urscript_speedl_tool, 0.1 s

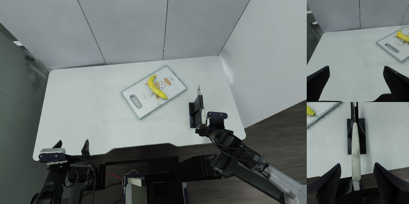R 245 722 183, 2 89 46, 100 1 -5, 57. L -331 644 101, -9 48 87, 99 10 5, 99. Camera 895, -1 92 40, 100 1 0

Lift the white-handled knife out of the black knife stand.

speedl(in_tool([-0.015, -0.003, 0.056, 0.11, 0.02, 0.02]), a=5) # right
rq_move(112) # right
speedl(in_tool([0.000, 0.000, 0.000, 0.00, 0.00, 0.00]), a=5) # left
rq_move(0) # left
